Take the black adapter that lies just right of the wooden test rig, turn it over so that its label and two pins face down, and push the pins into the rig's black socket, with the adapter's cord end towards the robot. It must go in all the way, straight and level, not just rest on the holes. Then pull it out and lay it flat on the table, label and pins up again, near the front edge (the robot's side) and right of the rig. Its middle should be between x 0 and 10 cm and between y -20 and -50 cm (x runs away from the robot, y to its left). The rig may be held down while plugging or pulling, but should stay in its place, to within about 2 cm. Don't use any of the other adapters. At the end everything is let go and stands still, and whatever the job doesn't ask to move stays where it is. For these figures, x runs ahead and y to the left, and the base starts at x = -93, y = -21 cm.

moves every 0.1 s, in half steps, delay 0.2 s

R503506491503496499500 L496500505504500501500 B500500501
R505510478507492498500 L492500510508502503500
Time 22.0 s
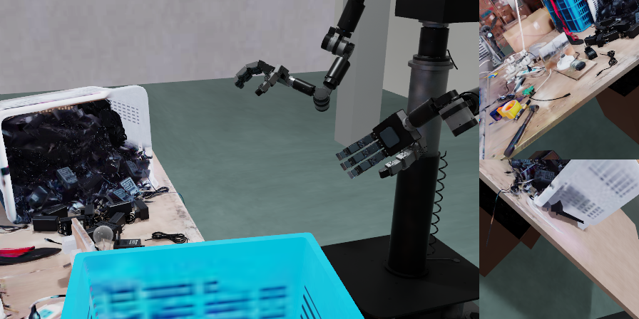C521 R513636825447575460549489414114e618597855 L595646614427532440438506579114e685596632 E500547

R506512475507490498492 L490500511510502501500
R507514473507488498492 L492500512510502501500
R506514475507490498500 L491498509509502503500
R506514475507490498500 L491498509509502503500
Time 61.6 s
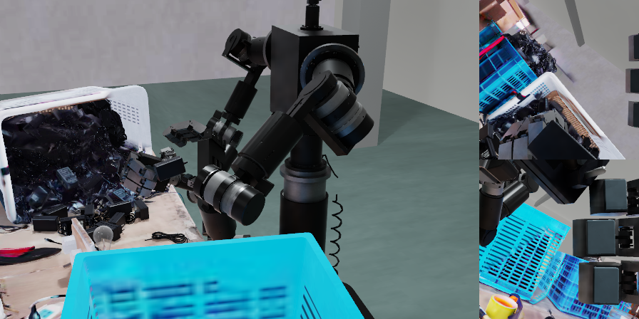C521 R437651617545498411587478544006e493661730 L460639601413534537469406514080e487615504 E500547

R504494499495500497500 L503498503
R504494499 L503498503
R502494498497500497500
R502494498 L502498500
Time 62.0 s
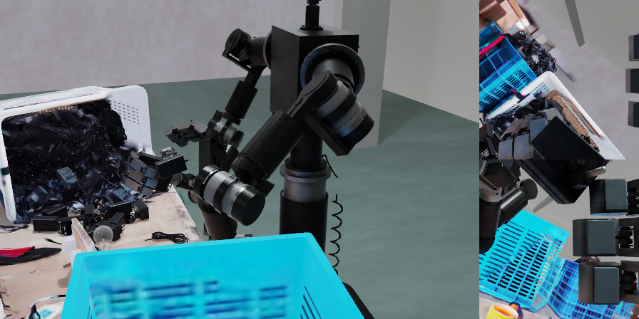C521 R438649617545495411586478545006e494661729 L460639601413534537469406514080e487615504 E500547

R502496498
R500496498498498500500 L502500500
R502496498 L503500503
R502496498498500498500 L505498503
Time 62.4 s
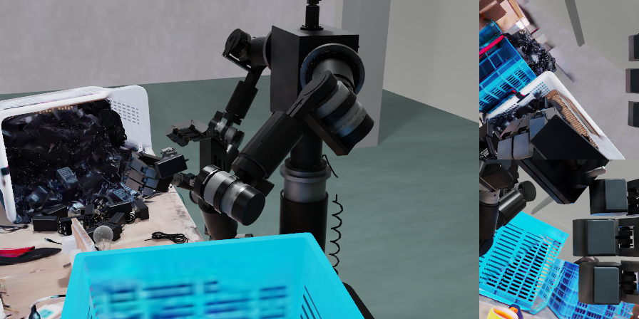C521 R439649617545493411586478546006e494661729 L461639601413534537469406514080e487615504 E500547

R502496500 L505498503
R502496500 L503498503
R500496498498500500500 L503500503
R502496498 L504498501
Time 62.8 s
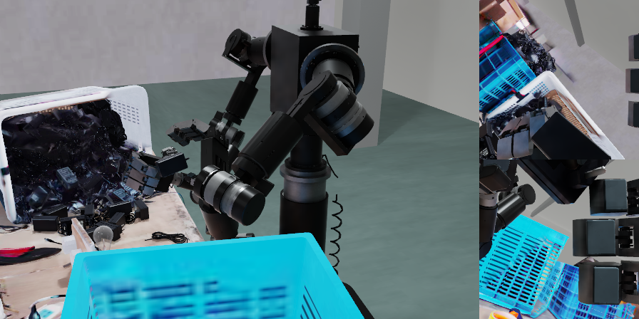C521 R439648617545491411586477546006e495661729 L462638602413534537469406514080e487615504 E500547

R502496498498500500500 L506498501
R502498500497500497500 L505498503
R502498500
hold
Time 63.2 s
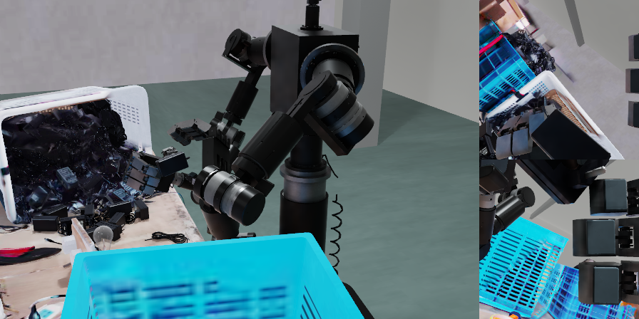C521 R439648617546490412585477547006e495661728 L463638602413534537469406514080e487615504 E500547

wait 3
L491504504502498500500
L479508510
L484506509
L484506507502498500500
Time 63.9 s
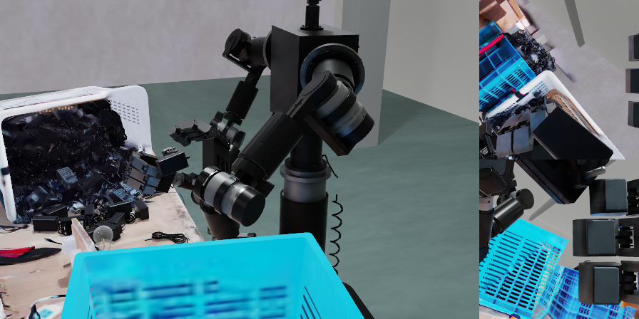C521 R440648616546489412585477547006e495661728 L462639603413534536469406513080e487616505 E500547

L479508510
L477508511502498502500
L476508509
L479508510502498500500
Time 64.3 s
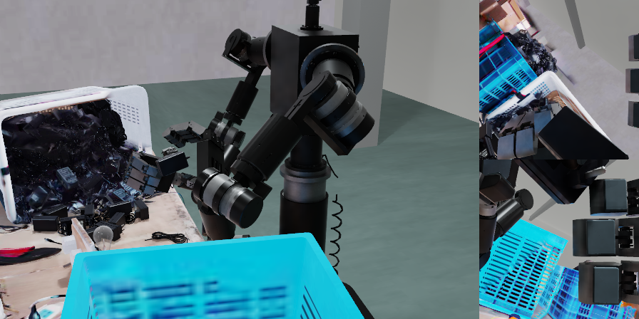C521 R440648616546489412585477547006e495661728 L458641605413533536470406512080e487618508 E500547

L486504507
L489504506
L485504505
L484504507
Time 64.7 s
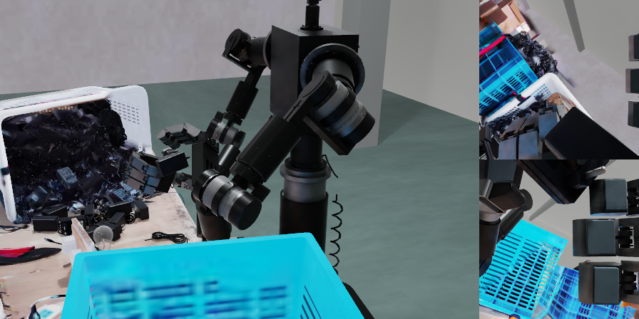C521 R440648616546489412585477547006e495661728 L454643607412532535470405511080e486620511 E500547

L484504507
L487502505
L489502504
L489502504502498502500
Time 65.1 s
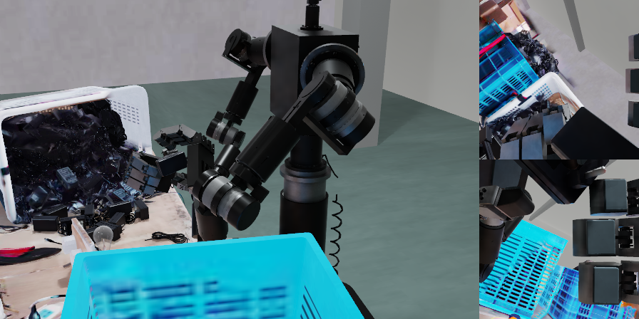C521 R440648616546489412585477547006e495661728 L451644608412532535470405511080e486621514 E500547

L493500505
L495500503
L491502502
L491502502
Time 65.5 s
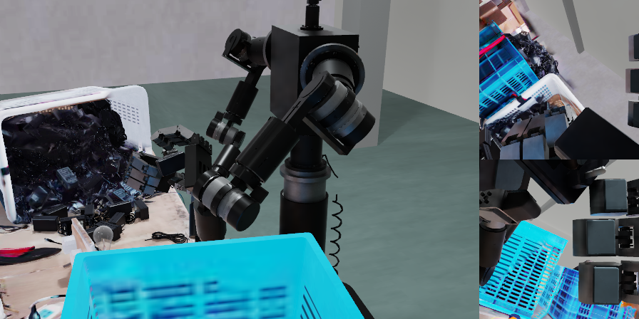C521 R440648616546489412585477547006e495661728 L449645609411531535471405510080e486622516 E500547

L493500503
L493500503
L495500503
L496500501
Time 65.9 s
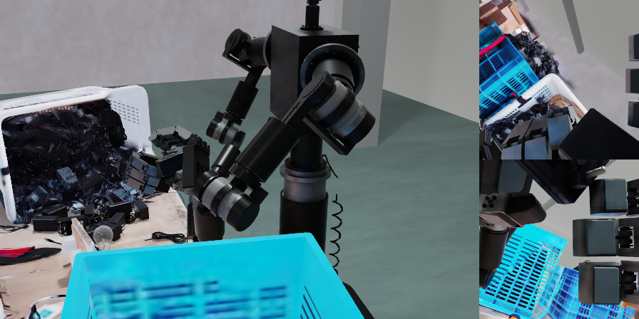C521 R440648616546489412585477547006e495661728 L447645610411531534471405510080e486623517 E500547

L496500501
L496500501
L496500501
L494500501
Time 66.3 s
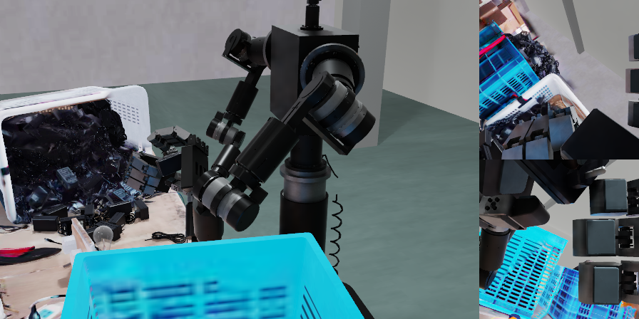C521 R440648616546489412585477547006e495661728 L446645610411531534471405510080e485623517 E500547

L495500503
L496500501
L496500501
L496500501
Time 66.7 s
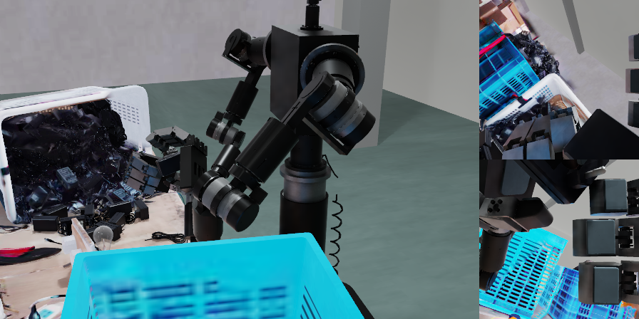C521 R440648616546489412585477547006e495661728 L445646610411531534471405510080e485623518 E500547

L496500501
L496500501
L498500502500500500460
L500498502500500500460
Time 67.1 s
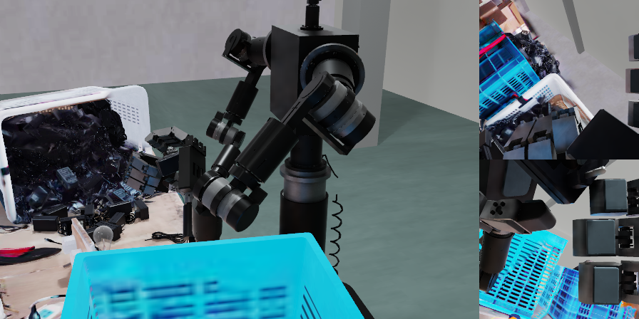C521 R440648616546489412585477547006e495661728 L445646611411531534471405510080e485624519 E500547

L500498500500500500496
L500500500500500500494
hold
hold
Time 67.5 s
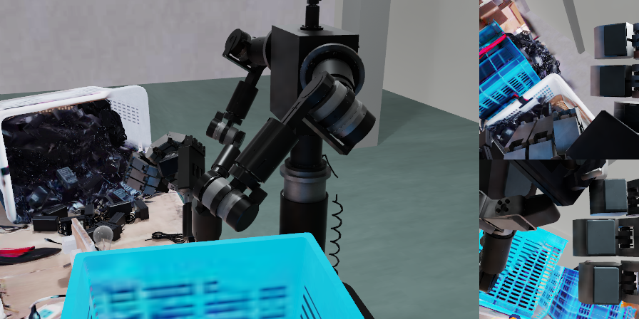C521 R440648616546489412585477547006e495661728 L444646611411531534471405510034e485624519 E500547

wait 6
R500498500500500500532
R500498500500500500532
R500500500500500500507
hold
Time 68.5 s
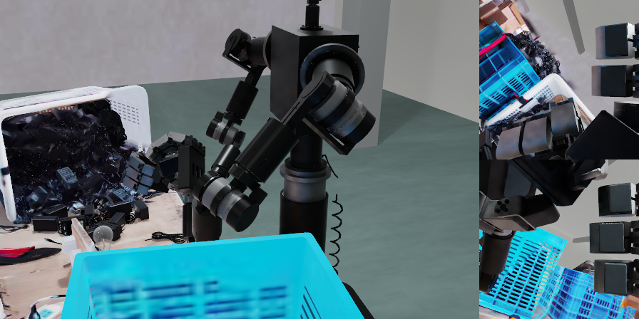C521 R439648617546488412585477547034e495661728 L444646611411531534471405510034e485624519 E500547

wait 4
R496502507
R493504515
R491504521
R491506525
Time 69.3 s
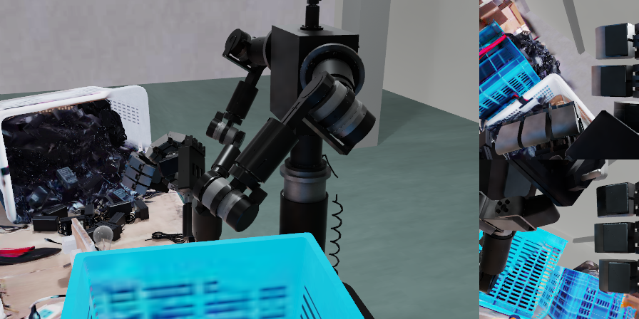C521 R439648617546488412585477547036e495661728 L444646611411531534471405510034e485624519 E500547

R491508525502500502500
R491508525
R494504517
R496506518502500502500 L498502500497500497500
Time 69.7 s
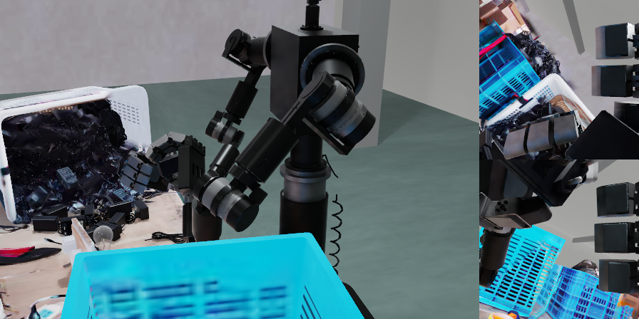C521 R437649622545489412586478547036e494662733 L444646611411531534471405510034e485624519 E500547

R499508522503498505500 L498504500495502497500
R500510527503498505500 L496504499494502499500
R500508527503500505500 L496504501494500499500
R500508527505500505500 L498504502494500499500
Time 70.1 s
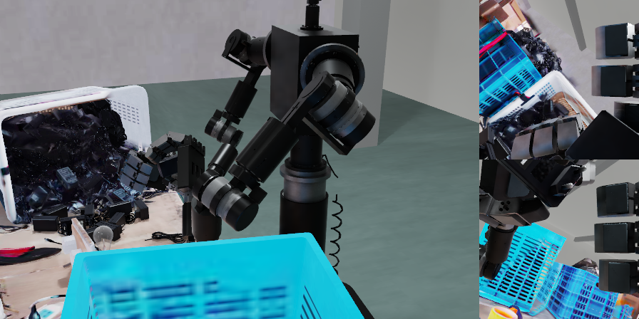C521 R436651627546491412586479547036e493662737 L444647611412533534470406512034e485623518 E500547

R500510527505500505500 L498504500494500499500
R499508516
R501506515503500503500 L498504500497500497500
R506506522505498505500 L498506502493502496500
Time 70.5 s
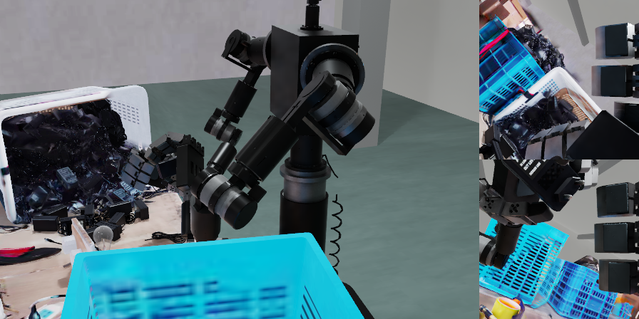C521 R436652632547494412586480547036e492663743 L444648611412535533469406516034e484621517 E500547

R507510526505498507500 L496506501490502498500
R507512526505500507500 L494506501490500498500
R505510526505500507500 L496508501493500496500
R505510526505500507500 L496508501493500496500
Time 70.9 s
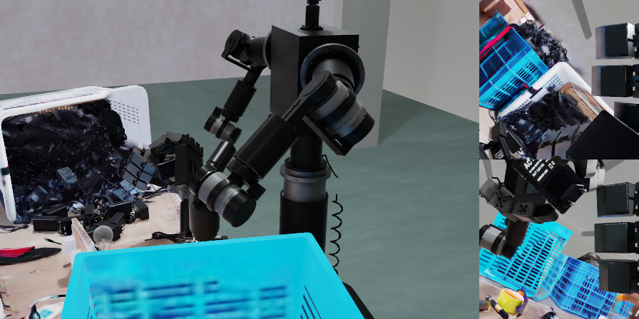C521 R437654637547499412587482547035e491663748 L443649611413539532467408522034e484619515 E500547

R505510526505500507500 L496508499490502498500
R506508522505500505500 L496506499492502498500
R506508522505500505500 L496506501493500496500
R505508524505498505500 L498506502493500496500
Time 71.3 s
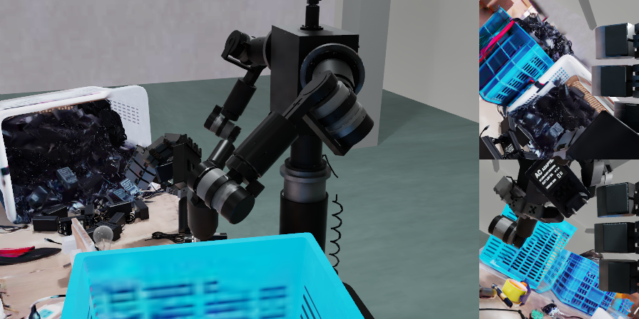C521 R439656642547505412588485546035e491663753 L442651612415543530465410528034e483616514 E500547

R505508526505498507500 L496506501492500498500
R505510526507500508500 L496508501490502498500
R507510526507500508500 L496508501491502496500
R507510526505500507500 L494506499491500496500
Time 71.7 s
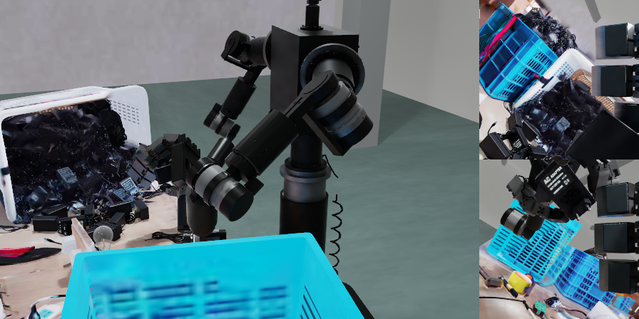C521 R440658647547510413588488546035e490662759 L442653612416546528463413533034e483613512 E500547

R505510526505500507500 L496508499490500498500
R506508522505498505500 L496506501492500498500
R506508522505498505500 L496506501493502496500
R505510524505500507500 L496506501493502496500
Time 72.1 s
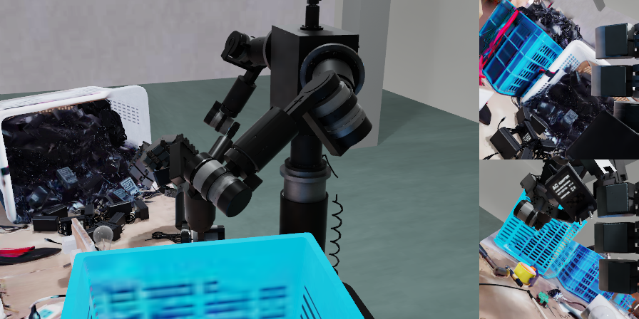C521 R441660652547516413588490546035e490661764 L441655612417550525461417539034e482610511 E500547

R505510526505500507500 L496506501492500498500
R507510526505500507500 L496508501490500498500
R507510526507500508500 L496508499491500496500
R505508524507498506500 L496506499493500496500
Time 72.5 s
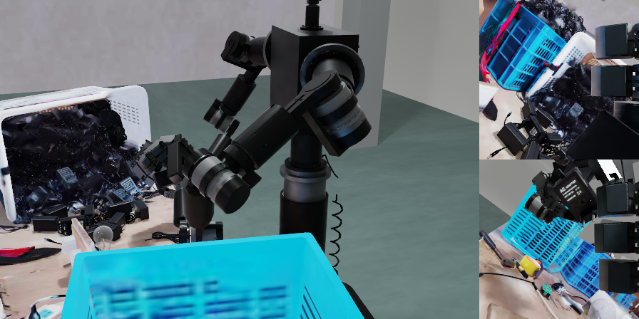C521 R442663657546521414589493546035e489660769 L440656613419554523460420545034e481608510 E500547

R505510526505498505500e510494521 L496506501490502498500
R506508522503500507500e511498515 L496506501492502498500
R506508522505500507500 L496508501493500496500
R505510524505500505500 L496510501491500496500
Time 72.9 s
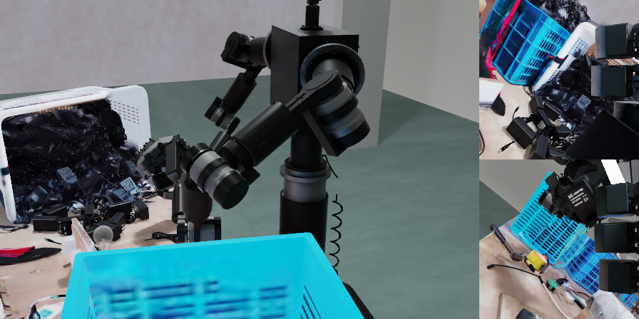C521 R444664662547527416588496547035e490659774 L439658613420557520458424550034e481604509 E500547

R505512526507500508500 L496508501488502497500
R507510524507500508500 L494508501488502497500
R505510526505500507500 L494508501491500496500e503494486
R505510526505498507500 L496508501491500496500e505496485
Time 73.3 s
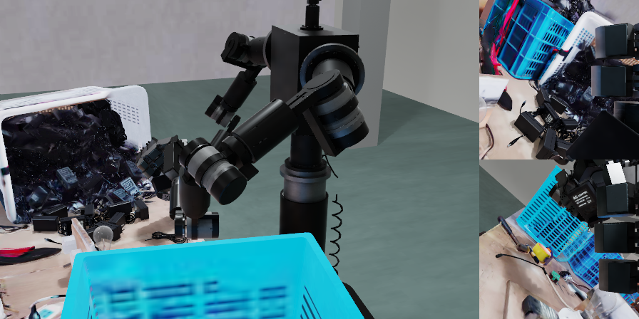C521 R445667668545532417588498547035e490658777 L439660613422560516457429556034e480602509 E500547

R504508519505498505500 L498508500492502498500
R505510515503500505500 L493514503485502495500
R505514513503500505500 L489520504475502491500
R506514511503500505500 L489518502479502493500
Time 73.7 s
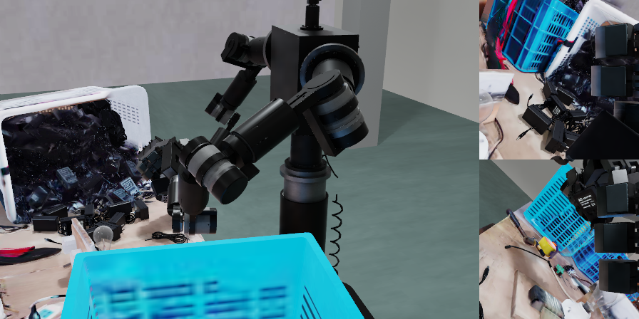C521 R446669672543537418588501547035e490656781 L438663614424564512455436562034e480600507 E500547

R503512503 L489518504479504493500e499486496
R501512494 L489522504475504491500e499486496
R500510492 L489518502478502495500
R500508492 L489518502479502493500
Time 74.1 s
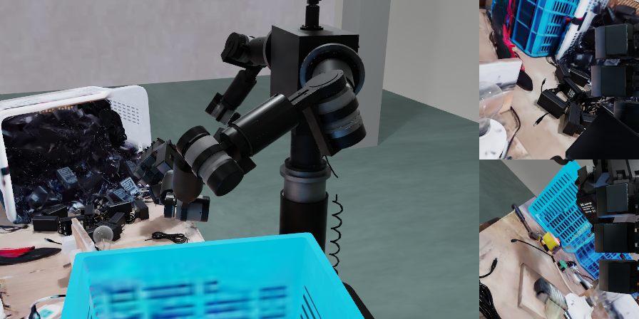C521 R447672674542540419588502547035e490656781 L436668614429571502453451573034e479594508 E500547

R500510492 L491520506475504491500
R500508492 L489518506479502493500e494490511
R502508490 L489518504478502495500e496498511
R502510490 L491522504475504493500
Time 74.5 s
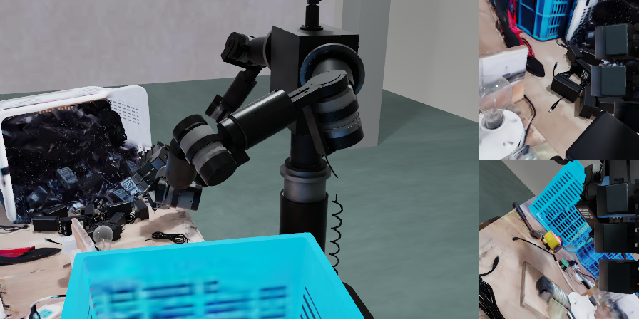C521 R447675672542540419588502547035e490658778 L434672615434574491452467581034e477589511 E500547

R500510492 L491518504479504493500
R500510492500500500505 L491518506482504496500
R500510492e512506484 L491522506481504494500e491498531
R502508492e512506484 L491522504481502494500e492502529
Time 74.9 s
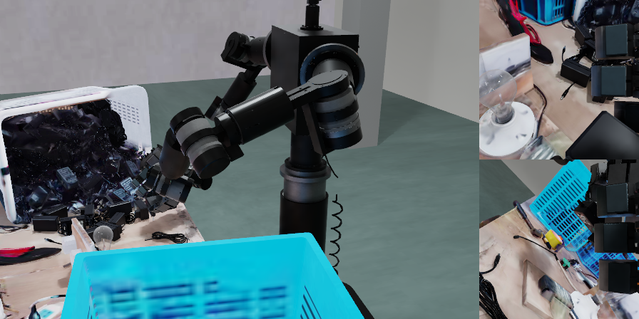C521 R447677670542540419588502547038e490659775 L432677616438576480452483586034e475587517 E500547

R504508493 L493522503486502499500
R501508494 L497524503492502498500
R499506494 L498524502
R499504494 L500522502496502499500e502524502
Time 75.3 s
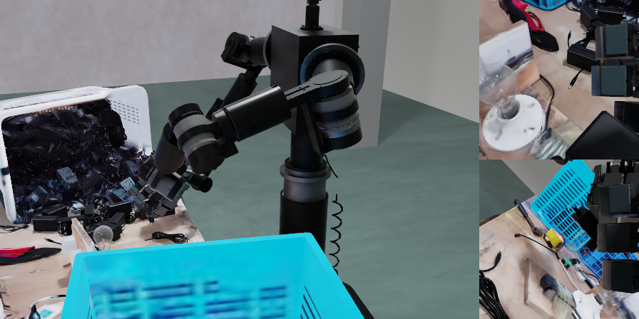C521 R447679669542540419588502547039e491660772 L431682616440575472453495588034e473587523 E500547

R501504496 L500518500e502524500
L498510500
R500502498 L498510500
R498502498 L498514500
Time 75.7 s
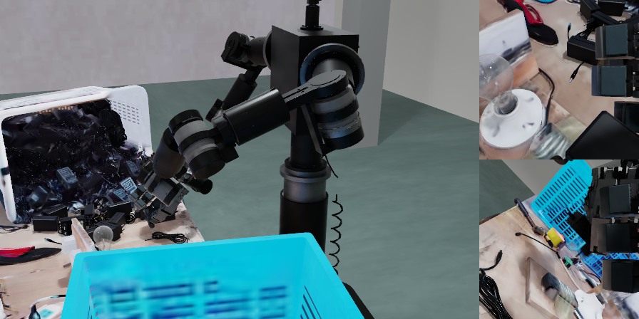C521 R447680668542540419588502547039e491661770 L431687617441575471453498588034e473590524 E500547

R501502496 L502514500
R501502496 L502512500e504522493
L500510502e504522493
R500502498 L498510500
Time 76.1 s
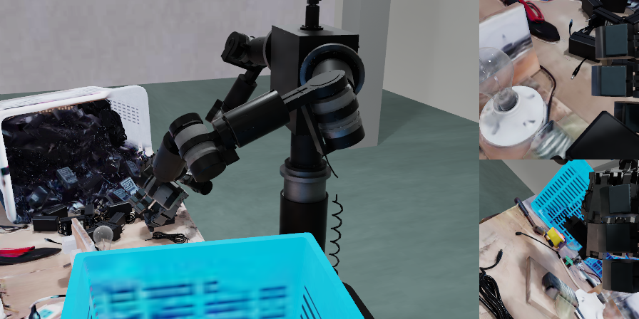C521 R447681667542540419588502547039e491661769 L431690617441575471453498588034e473593525 E500547

L500508500
L500508500
R500500498 L500508500
R500502498 L500506500
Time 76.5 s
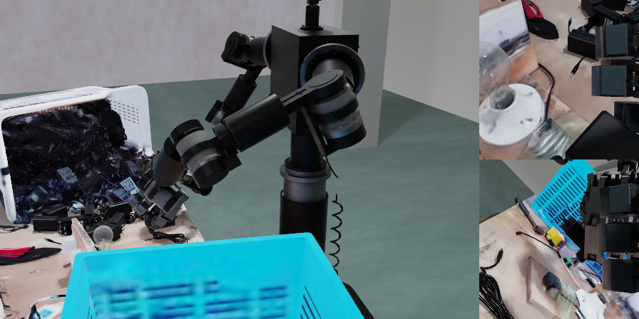C521 R447681667542540419588502547039e491661768 L430692617441575471453498588034e473596524 E500547

L500504500
L500504500e504514493
R500502500 L500504500e504516493
R500502498 L500506498
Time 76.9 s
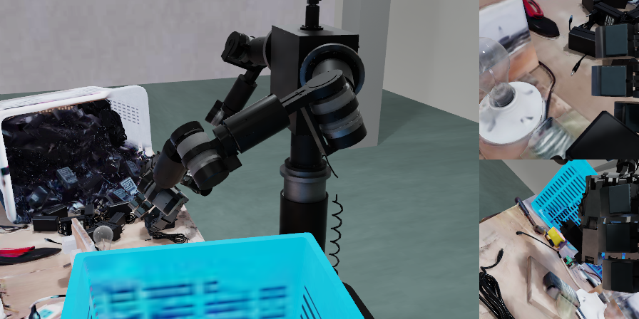C521 R447682667542540419588502547039e491661767 L430693617441575471453498588034e474597525 E500547

L500504500
L500504500
L500504500
R498502498 L500504500
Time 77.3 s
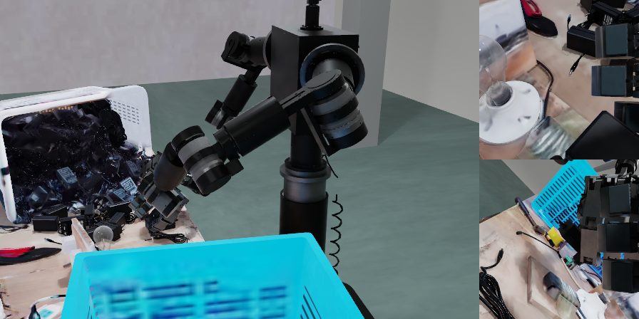C521 R447682667542540419588502547039e491661767 L431694617441575471454497589034e474599524 E500547

L498504500
L500504500
hold
L500502500
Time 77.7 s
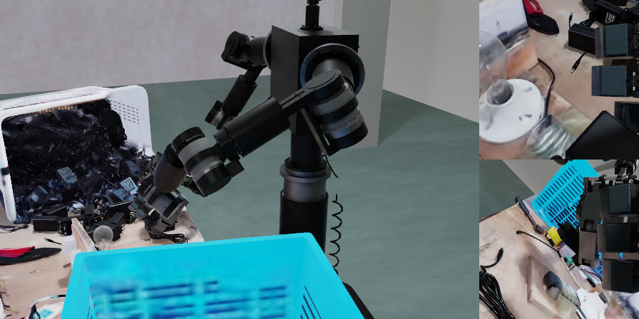C521 R447682666542540419588502547039e491661766 L430695617441575471453498588034e474600524 E500547

hold
hold
hold
hold
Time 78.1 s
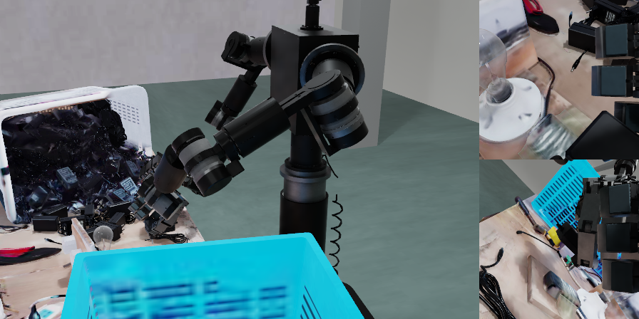C521 R447682666542540419588502547039e491661766 L430696617441575471453498588034e474600524 E500547

hold
L498504498498500500500
L499506496
L501506496496500499500
L501506496
L501506496
L501504496498500500500
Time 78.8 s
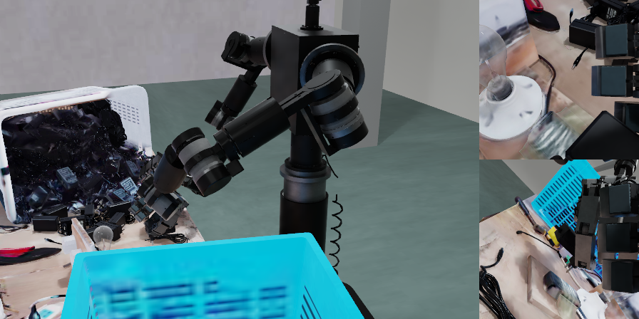C521 R447682666542540419588502547039e491661766 L431697616441575469453499588034e474600525 E500547

L499504496
hold
L500502500
L502504500
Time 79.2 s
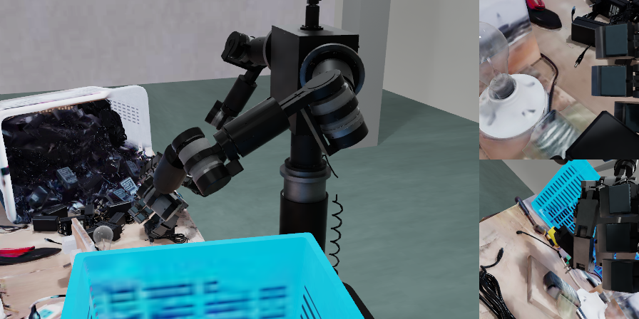C521 R447682666542540419588502547039e491661766 L430698615441574468453500588034e474601526 E500547

L502504500
L500504500
L500506500
L500504500
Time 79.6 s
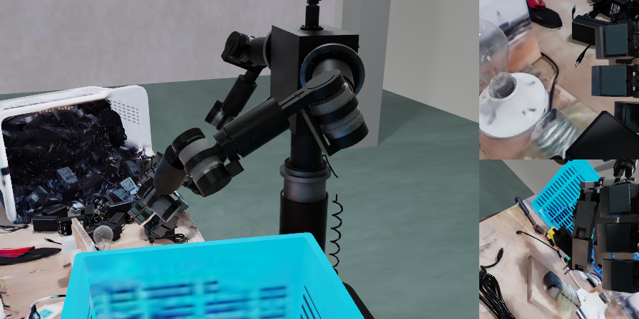C521 R447682666542540419588502547039e491661766 L430699615441574468453501588034e474601526 E500547

L500504500
L500504500
L502504500
L502502500
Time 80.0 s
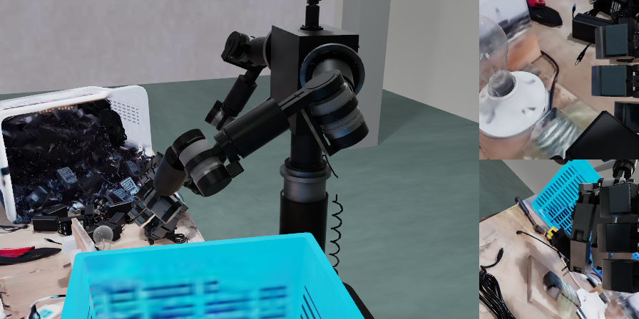C521 R447682666542540419588502547039e491661766 L430700615441574468453501588034e474602526 E500547

L500502500
hold
hold
hold
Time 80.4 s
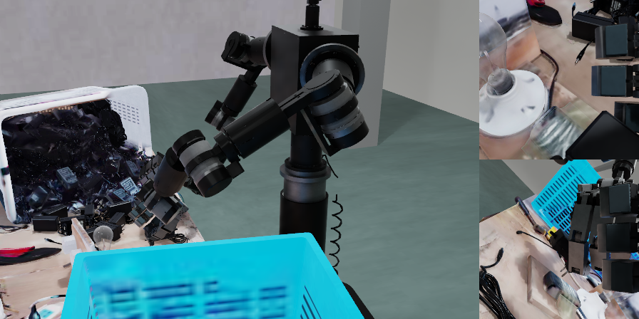C521 R447682666542540419588502547039e491661766 L430701615441574468453501588034e474602526 E500547

hold
L500500502
L502502502
L500504500
L500504500
L502504500
L502504502
L500504502
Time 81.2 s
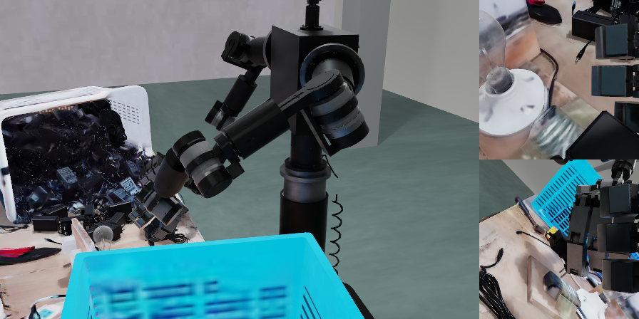C521 R447682666542540419588502547039e491661766 L430702615441574468453501588034e474603527 E500547

L500504500
hold
L500502500
L500504500
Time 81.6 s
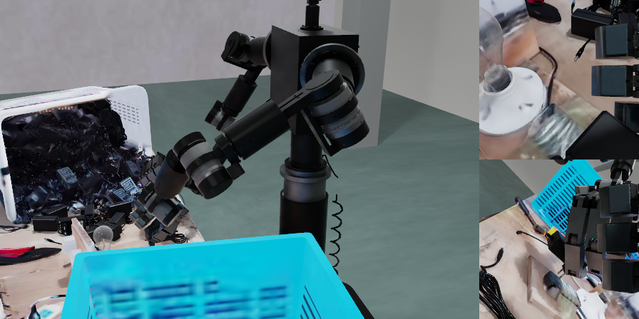C521 R447682666542540419588502547039e491661766 L430703615441574468453501589034e475604527 E500547

L500504500
hold
hold
hold
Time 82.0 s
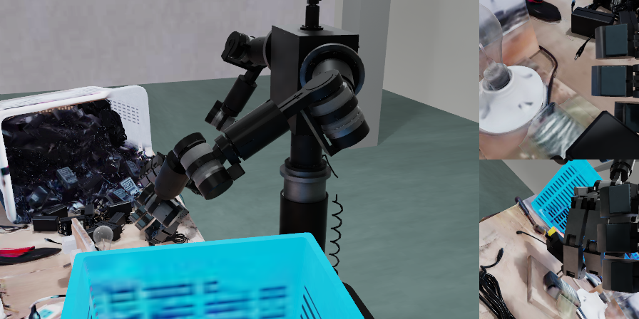C521 R447682666542540419588502547039e491661766 L430703615441574468453501588034e475604527 E500547

hold
L500502500
L498504500
L498504500
hold
L500502500
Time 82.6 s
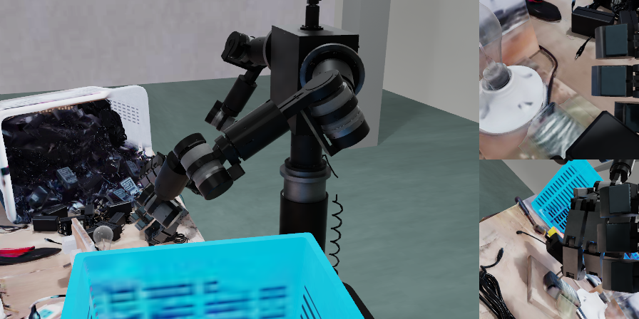C521 R447682666542540419588502547039e491661766 L430704615441574468453501588034e475605528 E500547

L500504500
L502506500
L500504502
L500504500
